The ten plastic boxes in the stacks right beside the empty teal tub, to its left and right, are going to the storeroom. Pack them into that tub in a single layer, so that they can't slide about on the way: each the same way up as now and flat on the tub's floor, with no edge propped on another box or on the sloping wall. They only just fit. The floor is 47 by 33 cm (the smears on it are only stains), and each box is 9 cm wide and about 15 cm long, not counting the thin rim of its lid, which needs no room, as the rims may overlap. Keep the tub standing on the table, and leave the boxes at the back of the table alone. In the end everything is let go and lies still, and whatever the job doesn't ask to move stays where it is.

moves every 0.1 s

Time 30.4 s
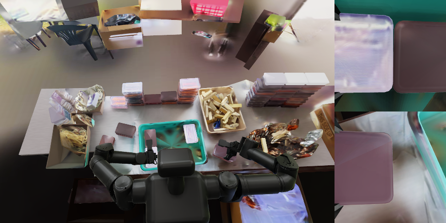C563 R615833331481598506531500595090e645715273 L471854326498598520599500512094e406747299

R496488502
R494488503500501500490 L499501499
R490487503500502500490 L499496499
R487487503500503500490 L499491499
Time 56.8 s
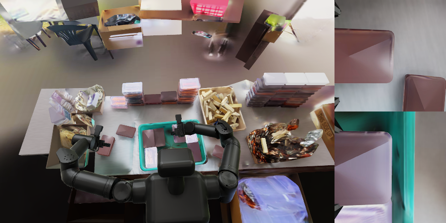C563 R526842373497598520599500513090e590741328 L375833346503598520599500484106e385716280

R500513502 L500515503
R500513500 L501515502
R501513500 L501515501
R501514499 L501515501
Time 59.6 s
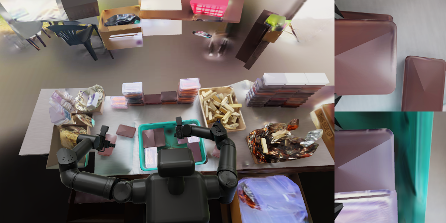C563 R535850373514597521598484510094e586746327 L387831344503598519599500485091e384715278

R497486504498497518500 L513490502
R504485501499498510500 L518487501
R509483499 L522484500501499500490
R519479491500496501512 L532477499501498500490
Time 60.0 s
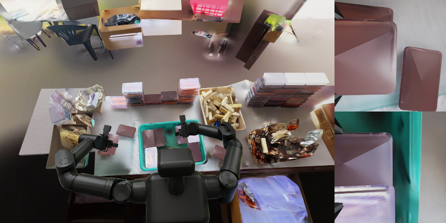C563 R537844372501598520599496513095e597741325 L394827343502598519599501487091e383714275

R529474486500494501512 L539472497501498499490
R538472485500492500510 L543470498501498499490
R538472483500489500500 L542470498
R538472483500488500500 L543470497501499500490
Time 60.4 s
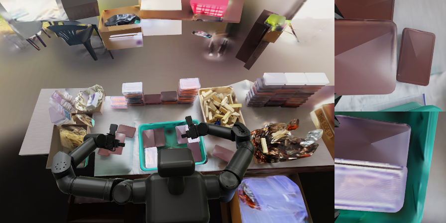C563 R550834365498598519596497527106e612733321 L410816340501598519600500491091e382712272

R539472483500489500500 L542470497501498500490
R538471483500489500500 L542470497502498499490
R538471483500489500500 L542470497
R535473485501489501500 L539473497501499500490
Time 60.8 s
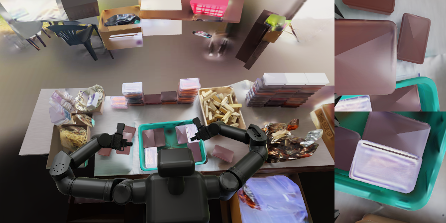C563 R565823358494598518590498543106e625724312 L426806338501598519600500495091e382711271

R532476486501490501500 L536475498501499500490
R519486492500495500500 L522484500
R507494498 L508493501
L501498502
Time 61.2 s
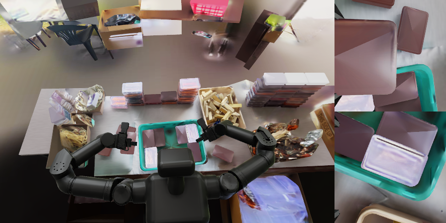C563 R571819356492598518587498549106e631720307 L433801337501598519600500496091e383710273

L501498502
L501498502
L501498502
L501498501
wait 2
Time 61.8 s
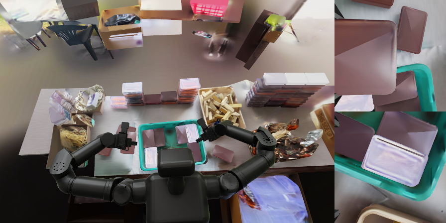C563 R571818355492598518587498549106e631719306 L433801338501598520600500495091e383710273

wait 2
R502501501e500500500
R507502503502500499500e502498498
R515503507503499499500e504496495
R522503510504499499500e506494492
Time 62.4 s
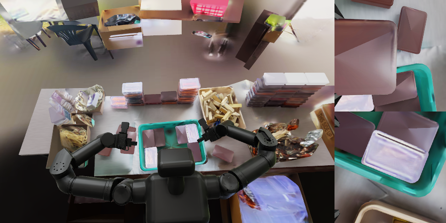C563 R575819357493598521586496550106e632718305 L433801338501598520600500495091e383710273

R529503513506499498500e508492490
R535503513507497498500e509490487
R539503511506496498500e510490484
R542502509506495498500e511491482
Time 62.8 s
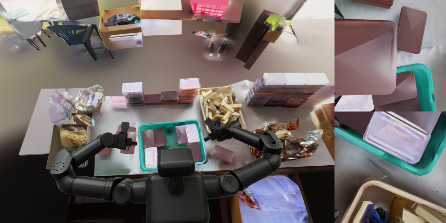C563 R589821362494596529583489554106e636715300 L433800338501598520600500495091e383710273

R543502506506494498500e511491480
R543503501504493498500e511492478
R541504496503492498500e510495477
R539505491502491499500e510497475
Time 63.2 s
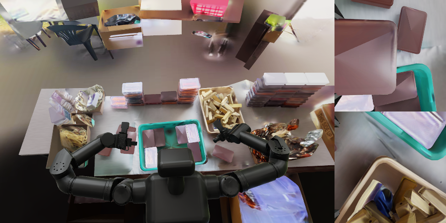C563 R605823362492594533576484563106e640713291 L433800338501598520600500495091e383710273

R535507484500489499500e509498474
R531508479498489499500e508501474
R526510475497488500500e507503475
R521512471496488500500e506505476
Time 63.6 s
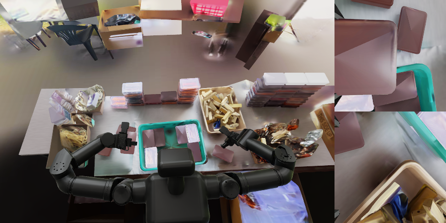C563 R617826352487595528563486577106e643713281 L433800338501598520600500495091e383710273

R516514468494488500500e504507478
R510514468494489500500e503508480
R508515467494489500500e502508482
R504515467493490501500e501509484
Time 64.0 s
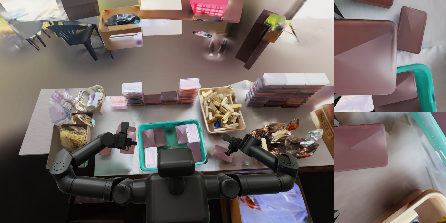C563 R621832339483597516548493587106e645716273 L433800338501598520600500495091e383710273

R502513471493491501500e501509486
R500508481496493500500e500509488
R499504489498495500500e500506492
R499503492498497501500e500503496
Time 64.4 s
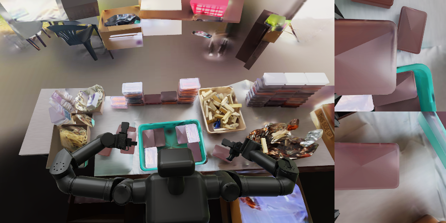C563 R621836331482598509540499592106e645719269 L433800338501598520600500495091e383710273

R499502496e500502499
hold
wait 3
L501501501e501500503
L506505504500499501490e503499510
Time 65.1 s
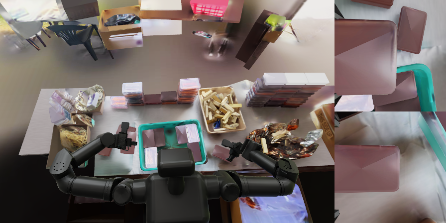C563 R621836330482598508540500592106e645719269 L434801338501598520600500496091e383710274

L513510508e506499520
L521517509500498501490e509501529
L527524509499498502490e514503537
L534529506499498502490e519506543
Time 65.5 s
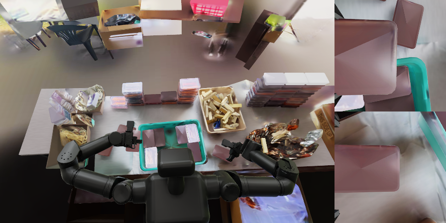C563 R621836330482598508540500592106e645719269 L442807343498598522600502499091e387711286

L541533504499498502490e524511546
L546536499499498501490e529516547
L552539493499498500490e535521547
L555539486498498500490e539526544
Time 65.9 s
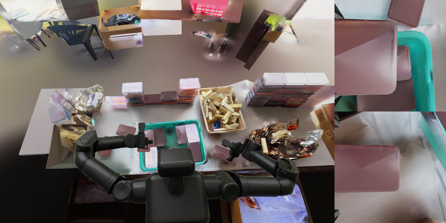C563 R621836330482598508540500592106e645719269 L460819345496597523600503504091e398717303

L558538480498498500490e543530540
L558536475498497499490e545533534
L556533470498497499490e545533527
L551528468498498498490e543532520
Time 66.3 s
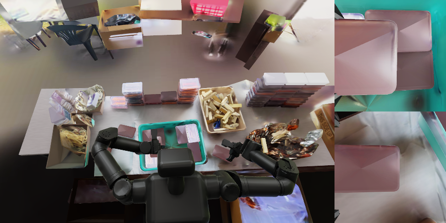C563 R621836330482598508540500592106e645719269 L482832337496597522599502510091e415728316

L547522468498498498490e539529514
L538517471498498499490e534524509
L529513476498499498490e526518505
L517509484e515511502
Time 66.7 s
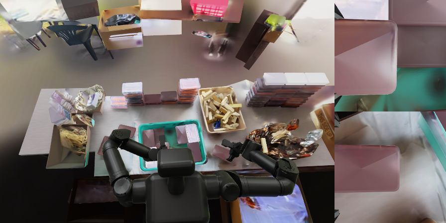C563 R621836330482598508540500592106e645719269 L496837328498598520599500512091e426736320

L506505493e507506501
L502502498
hold
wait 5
R498505501 L499506499
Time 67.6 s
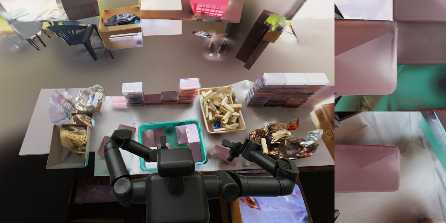C563 R620836330481598508540500592106e645718271 L497838327498598520599500512091e428738320

R496510502 L499512500
R498511502 L500515499
R499513498498498498500 L501515499
R495515497 L501515499
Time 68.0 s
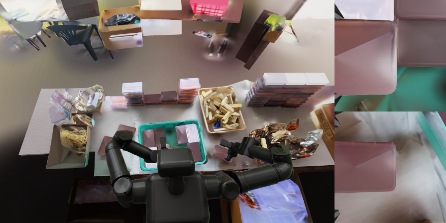C563 R619840332481598509540500592106e642712286 L497844327498598520599500513091e429740320

R494514500 L501515499
R494514500 L501515499
R495515500 L500515499
R495515500 L500513499
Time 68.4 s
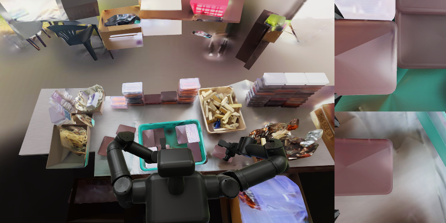C563 R617846333481598509540500592106e639713294 L497849327498598520599500513091e431743319

R496514500 L501512499
R497514499 L501509499
R498515499 L501507499
R498515499 L501504499500500500514
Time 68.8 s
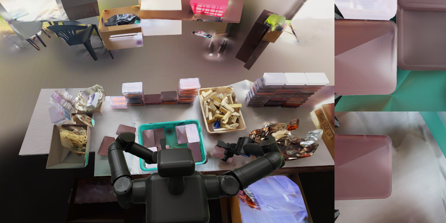C563 R616851333481598508540500592106e637716298 L497853327497598520599500513091e432745318

R498514499 L501502499
R499511499
R499509499 L500500500500500500494
R499504499500501499468 L497498501499499507491
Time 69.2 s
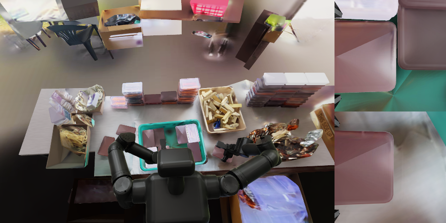C563 R616855333482598508540500592104e635719301 L496853327495598519599502513099e433746319

R499500500500500500468 L494497502498497515493
R498498500500500500474 L494495502499497517500e522506503
R499498500500500500486 L492495500499497517500e521507501
R499494500500500500486 L491498496498497513500
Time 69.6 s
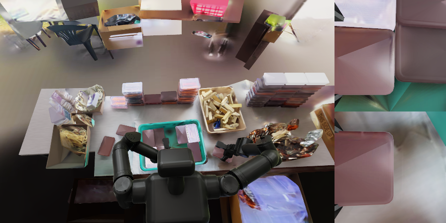C563 R616854333482598508540500592090e635719300 L493851327472595516595525518095e440747320

R499490501500500500486 L492499497499498509500
R499487501 L490500498499499504500
R499485502 L489501498
R499485502 L486501498
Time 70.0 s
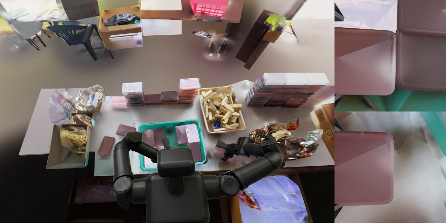C563 R616849332482598507540500592090e637715297 L490851326467593515594530519095e441747320

R499485503 L486500498
R498485502 L489500498
R499485502 L490500498
R498484502 L493496499501502494500
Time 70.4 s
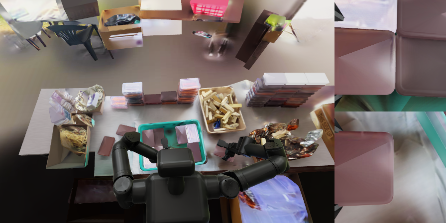C563 R616844332482598507540500592090e640712292 L488850326470594516595527518095e438746320

R498484503 L497492500501503486500
R497484503 L498488501501503482500
R497485503 L499487503502503482500
R495484503 L495486504501501490500e476483497
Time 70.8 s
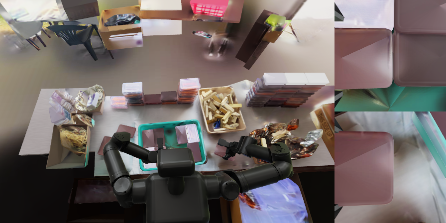C563 R616838332482598507540500592090e642711286 L488846327493598519599505514095e425741317

R494484503 L490485505e486484501
R487479504501502501490 L482478515501496500512
R482474504501503501490 L473474522501492500512
R469470507502506501490e501487498 L467472527501488500509
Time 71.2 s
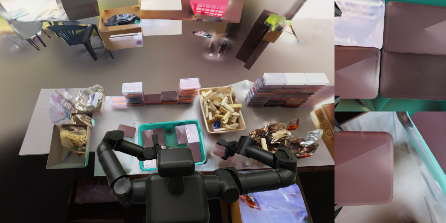C563 R610831331482598507544502590090e644711279 L481838332492598519598504521105e417733316

R465468509502508500490 L466471528501486500500
R459468506502510500490 L466471528501484499500
R458470505502512500490 L467470528501484499500
R455470505501512501490 L466471527501484500500
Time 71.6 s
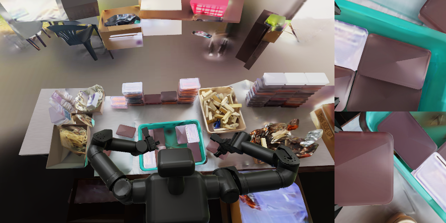C563 R595819333484598512560500580090e643708281 L467828342489598517591503542106e407726311

R458473501500511500490 L467471527501484500500
R462477499500510500490 L470473525501485499500
R465478500500509500490 L472474524502487499500
R480487501500505500490 L482485515501493500500
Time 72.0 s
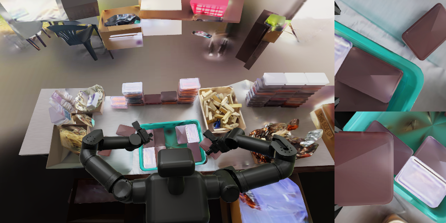C563 R581810333486598514571500570090e640702290 L456818350486598515581502558106e400720306

R493496500 L493494507
hold
hold
hold
L498500504500498500500e500501500
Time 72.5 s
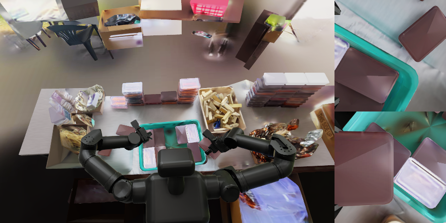C563 R580809333486598514571500570090e640701291 L455818352486598515581502559106e400720305

L494503514501495500500e501505501
L488507526502491500500e503511501
L481511535502487500500e505516502
L474515540502483500500e507520502
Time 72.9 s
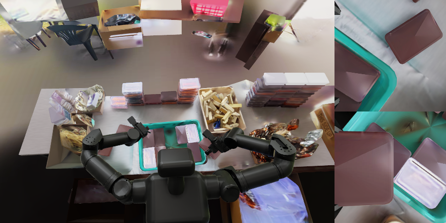C563 R580809332486598514571500570090e640701291 L448820363484597516571500570106e401724306

L468518540502480499500e508523501
L462520536501478499500e508525499
L457522529500477499500e508526498
L455525520499477498500e508525497
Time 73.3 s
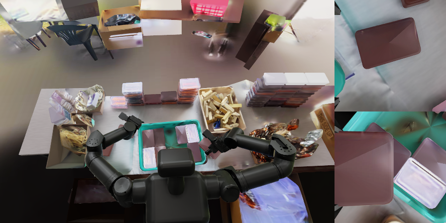C563 R580809333486598514571500570090e640701291 L432827378480597513546498589106e404733306

L457526510498478498500e507523496
L461524504498481498500e506520496
L470519499498486498500e505516496
L482513497498491499500e503510497
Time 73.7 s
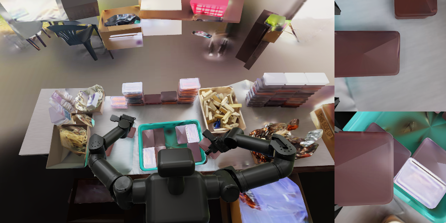C563 R580809333486598514571500570090e640701291 L417834380480598506524499597106e406739304

L494507497499496499500e502505499
L501503498
hold
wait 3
R499500502e498499503
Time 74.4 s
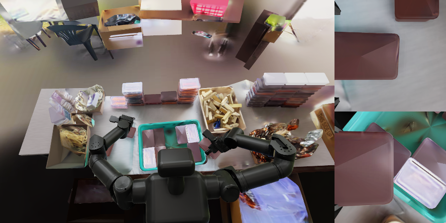C563 R580809333486598514571500570090e639701292 L417835379481598505522500598106e407740304

R495502506502501500490e496498510
R489505513503504500490e492497518
R482510516503506500490e487500527
R475515519504507501490e483504534
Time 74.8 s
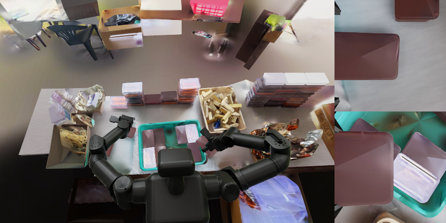C563 R574811339486597520576497565090e636701299 L417835379481598505522500598106e407740304

R467519517504509501490e478510538
R461524514503511502490e474518541
R453528510502513503490e469526541
R450532502500515502490e466535539
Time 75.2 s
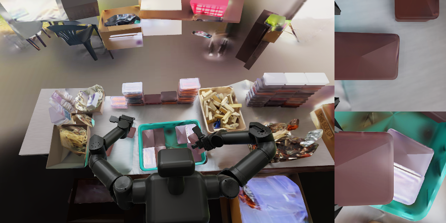C563 R558820346489595529587496549090e625709314 L417835379481598505522500598106e407740304

R448534493498516502490e464542534
R449535484496517502490e464546526
R452533476494517502490e465548518
R457529471493516501490e468545511
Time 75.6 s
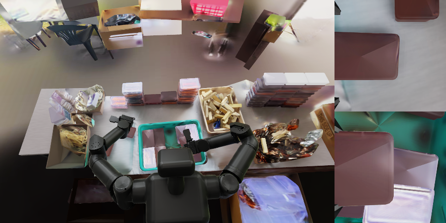C563 R540832340494596526597499526090e612725324 L417835379481598505522500598106e407740304

R465524471493514500490e472539506
R474518475494511500490e479530502
R484511483496507500490e487519500
R493505493498503500490e495508500
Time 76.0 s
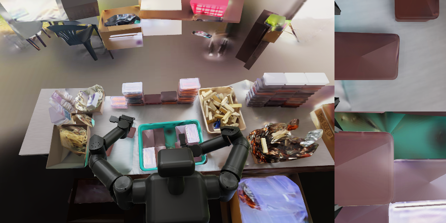C563 R531838332498598520599500513090e604736325 L417835379481598505522500598106e407740304

R498501499
hold
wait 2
R499506500 L497505501
R500512500 L495510501
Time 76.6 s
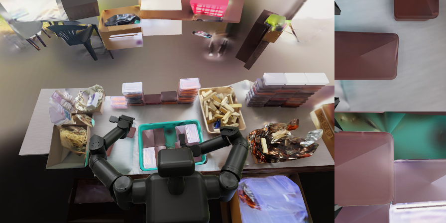C563 R531839332498598520599500512090e603737325 L416836379481598505522499598106e407741304

R500516500 L494513501
R501516499 L495514501
R500516499 L495514500
R500516499 L495514500
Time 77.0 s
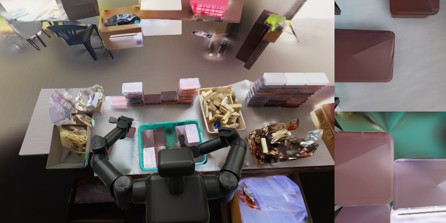C563 R531845332498598520599500512090e601740324 L414841380481598505522499598106e409743305

R500516499 L495514500
R500515499 L495514501e509512500
R500514499 L497514500e510513500
R500513500 L498515498
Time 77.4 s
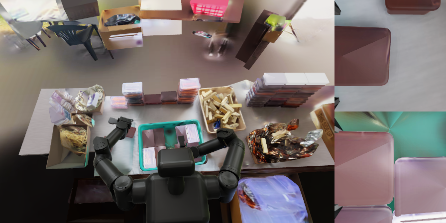C563 R531851332498598520599500512090e599743324 L411846380481598505522499598106e412746305

R500510500 L499515499
R500507499 L499515501
R500504499500500500514 L501514500
R500502499500500500505 L501514499
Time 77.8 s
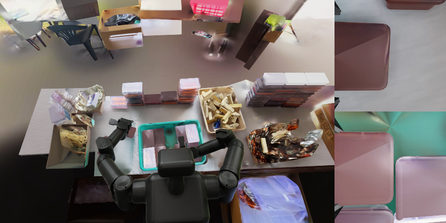C563 R531853332498598520599500512093e598744324 L411852381481598505522499598106e416749306

L501511499
L501509499
R503500500501501493500 L501504499499501500468
R506499500501503485500 L502501499499501500468
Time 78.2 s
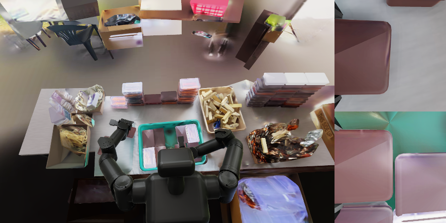C563 R532853332506598521599492510095e596744324 L411854380481598505522500598095e418750307

R507498498501503483500 L501499500500501501475
R509498499502503483500 L501498500500500501485
R511499500502502487500 L500494500500500500485
R510500499501502491500 L499489500500500500485
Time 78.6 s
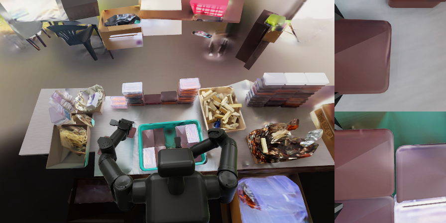C563 R536852332526594523596472506095e588746326 L411853380481598504522500597091e417750307

R512501500500501495500 L498485501
R511501500 L499484503
R514501501e504491504 L499483503
R515500502e504490504 L499483503
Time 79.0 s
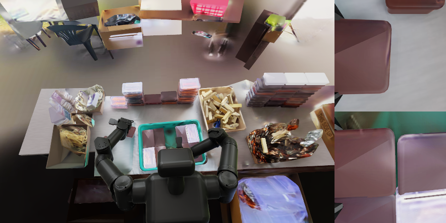C563 R539852332528593522595470506095e589745327 L411848379481598504522500597091e413747305

R512499502 L499483503
R508500501 L499483503
R504496501499499507500 L499483503
R502491502498498515500 L499483503
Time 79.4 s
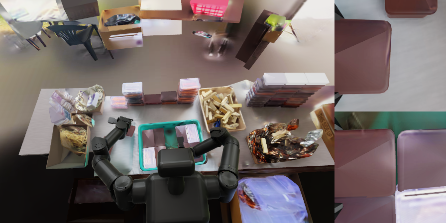C563 R540851332521595522597477508095e593742327 L411842379481598504522500597091e409745304

R500487503498497518500 L499483503
R498486503499497518500 L499483503e494497496
R501485502499498510500 L500481503e493497495
R504483501 L502482501
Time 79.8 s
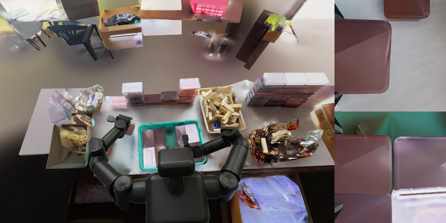C563 R539846333501598520599496512095e605736324 L412836380481598504522500597091e406743302

R508475504500500500512 L506476499
R515469507501500500512 L510468500500502500490
R529466513502501501509 L523464500501506500490
R539467516502500501500 L532464499501508500490
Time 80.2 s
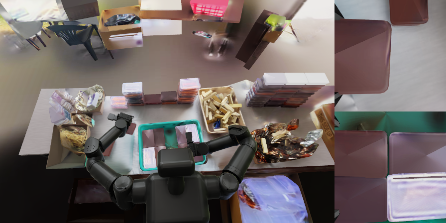C563 R547834335500598521599497512106e614727321 L418825378481598504527501596091e403739301

R546467520503501501500 L543465497501513500490
R547466521504501501500 L547465496501516500490
R548466520504501501500 L549465494501517500490e498481508
R548465520504500501500 L549465495501518500490e500479511
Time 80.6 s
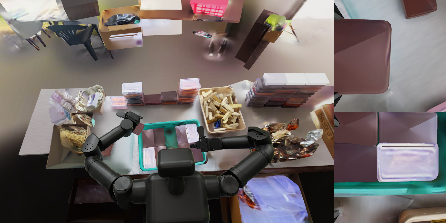C563 R565822342499597524599498513106e630715309 L437812375483598508546501589091e402734302

R543465519504501501500 L547463496501518500490
R537465518504501502500 L549463496501518500490
R525465513503501502500 L551464495501518500490
R517465510 L552465495502518500490e512477520
